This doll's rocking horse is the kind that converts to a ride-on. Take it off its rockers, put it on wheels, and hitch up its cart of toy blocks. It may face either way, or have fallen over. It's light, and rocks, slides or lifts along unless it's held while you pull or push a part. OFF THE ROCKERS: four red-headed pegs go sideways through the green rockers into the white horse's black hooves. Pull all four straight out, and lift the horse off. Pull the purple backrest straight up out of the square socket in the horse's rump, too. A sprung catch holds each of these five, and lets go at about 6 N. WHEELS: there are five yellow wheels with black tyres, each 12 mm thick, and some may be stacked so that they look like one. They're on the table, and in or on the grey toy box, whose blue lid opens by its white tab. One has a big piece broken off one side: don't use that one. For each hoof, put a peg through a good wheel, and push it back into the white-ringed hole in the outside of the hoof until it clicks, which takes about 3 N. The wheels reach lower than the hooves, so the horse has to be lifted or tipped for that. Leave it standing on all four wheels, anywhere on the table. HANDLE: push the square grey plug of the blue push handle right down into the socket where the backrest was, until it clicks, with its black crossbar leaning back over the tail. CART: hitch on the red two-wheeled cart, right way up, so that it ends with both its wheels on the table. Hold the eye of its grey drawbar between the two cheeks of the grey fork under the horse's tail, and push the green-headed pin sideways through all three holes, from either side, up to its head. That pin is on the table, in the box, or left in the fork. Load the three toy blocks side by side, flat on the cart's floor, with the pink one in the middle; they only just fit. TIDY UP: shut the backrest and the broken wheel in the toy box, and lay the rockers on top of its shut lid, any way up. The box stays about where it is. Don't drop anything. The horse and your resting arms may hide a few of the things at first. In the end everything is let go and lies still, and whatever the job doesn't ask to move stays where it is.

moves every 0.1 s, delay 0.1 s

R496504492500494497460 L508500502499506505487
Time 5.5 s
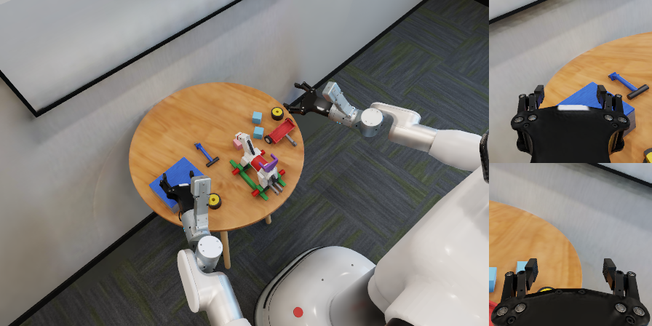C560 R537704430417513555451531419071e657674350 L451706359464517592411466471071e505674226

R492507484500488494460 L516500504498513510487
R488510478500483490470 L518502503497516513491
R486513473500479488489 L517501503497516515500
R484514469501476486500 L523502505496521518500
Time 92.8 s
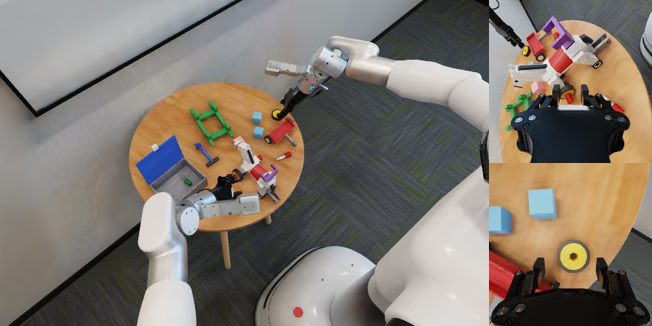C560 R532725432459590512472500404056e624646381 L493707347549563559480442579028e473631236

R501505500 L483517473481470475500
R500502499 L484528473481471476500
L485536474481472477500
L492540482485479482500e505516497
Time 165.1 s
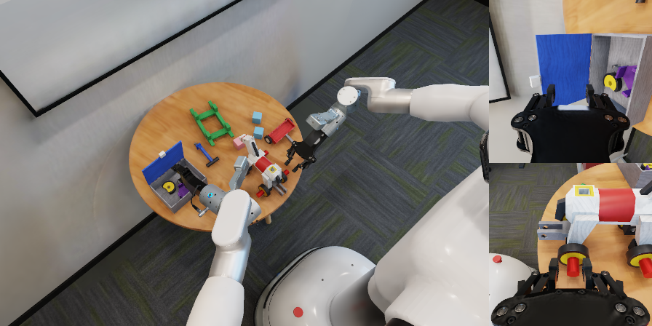C560 R535722372435551444566500424026e642654376 L453705357434536566474407526042e484655240

L518544482509499509500
L509532489508499508500
L506529492506499506500
L502522495505499505500
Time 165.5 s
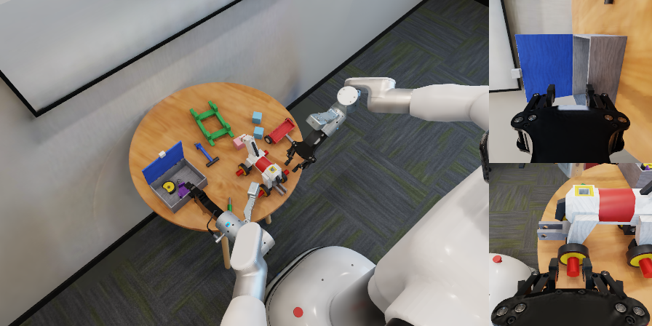C560 R535722372435551444566500424026e642654376 L459718352430516570489401511042e495668237

L501518497504499505500
L500511498502500503500
L501506498
hold
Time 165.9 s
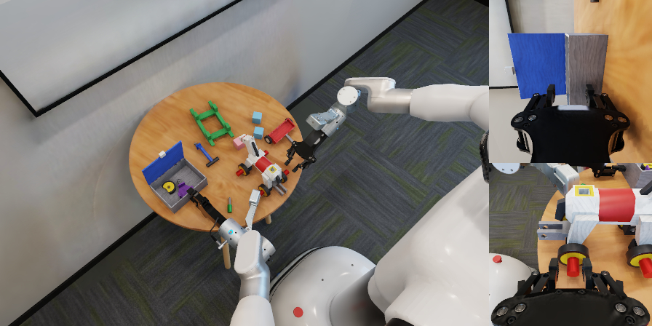C560 R535722372435551444566500424026e642654376 L459723351430508571494400506042e500672239

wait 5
L504492496499500499500
L508485492
L503467498494502493500
L496454504489503486500
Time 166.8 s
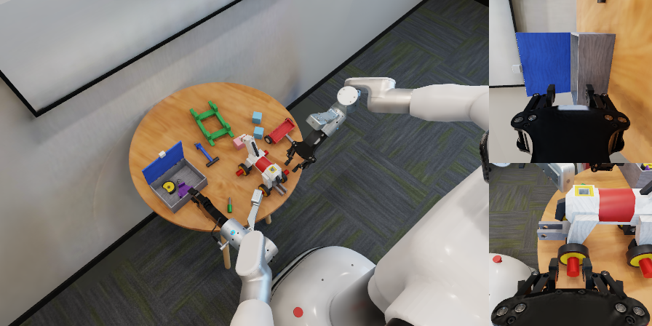C560 R535722372435551444566500424026e642654376 L461720349430513570491401509042e497669236

L486437513488504484500
L483439517485505483500
L480449518483504484500
L478457519483503485500
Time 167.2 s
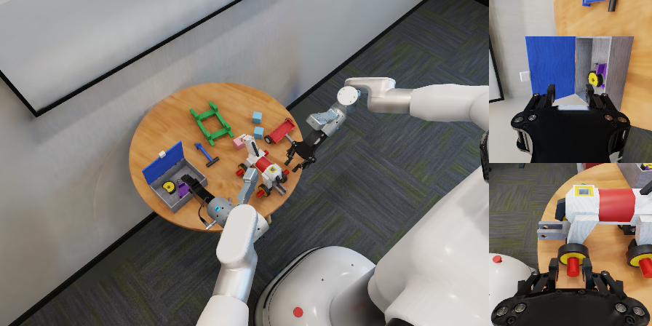C560 R535722372435551444566500424026e642654376 L458704352442548566466413534042e482651234

L478465521482502485500
L475468521482500485500
L475471524482499485500
L475474524481497486500
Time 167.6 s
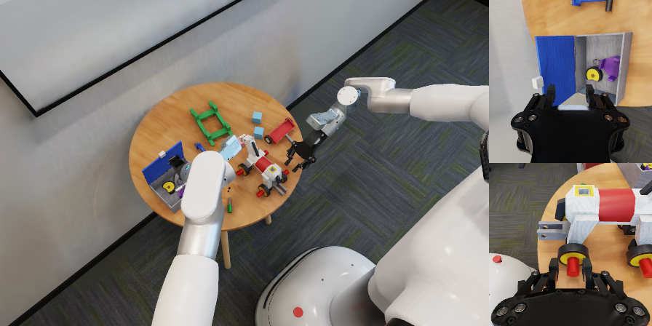C560 R535722372435551444566500424026e642654376 L452696357460579547447438558042e475635247

L476482524484495487500
L479490524488494488500
L484505517493496493500
L487515513497498497500
